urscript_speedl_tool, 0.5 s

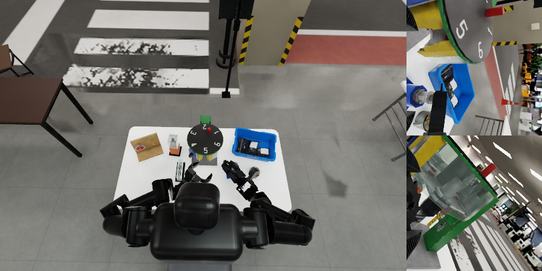R 159 1245 534, -56 6 82, 66 64 40, 72. L 31 1180 471, 63 33 70, 74 0 -67, 93. Camera 1473, 1 86 51, 100 -1 0

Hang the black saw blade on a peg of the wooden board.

speedl(in_tool([-0.065, -0.078, 0.006, 0.11, -0.11, 0.70]), a=5) # right
rq_move(98) # right
speedl(in_tool([-0.102, 0.053, 0.009, -0.10, -0.02, 0.04]), a=5) # left
rq_move(5) # left
